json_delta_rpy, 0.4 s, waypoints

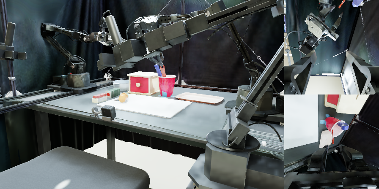R 61 -36 192, 55 -25 -80, 83 25 49, 38. L 31 172 293, 9 -100 0, 99 9 -14, 63. Camera -985 -524 287, 85 48 -22, 50 -87 0

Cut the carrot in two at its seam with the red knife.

{"right": {"position": {"x": 28.6, "y": 0.4, "z": -46.6}, "rotation": {"roll": -0.3, "pitch": -0.6, "yaw": 1.0}, "grip": 0.47}}
